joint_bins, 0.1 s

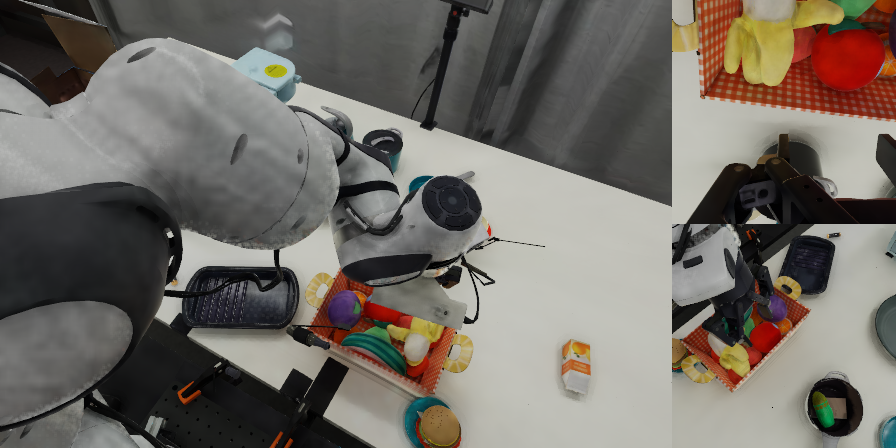R joints -15 4 -8 -141 30 156 -59, 486 -199 186, 25 9 -96, -17 98 5, 66. Camera 72 -255 871, 53 28 -80, 47 -89 0

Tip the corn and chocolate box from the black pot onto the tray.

128 129 132 129 154 130 101 188
